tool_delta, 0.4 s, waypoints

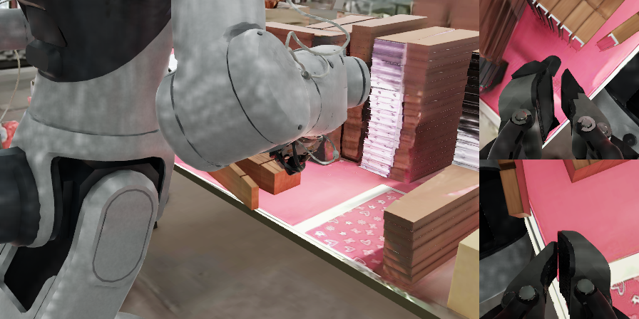R 80 372 863, -20 76 61, 94 -2 34, 0. L -126 351 1155, 63 77 -5, -10 1 -100, 0. Camera 478, 0 39 92, 100 0 0

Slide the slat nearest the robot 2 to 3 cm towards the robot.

R487477510508497493500 L500520517497498503500
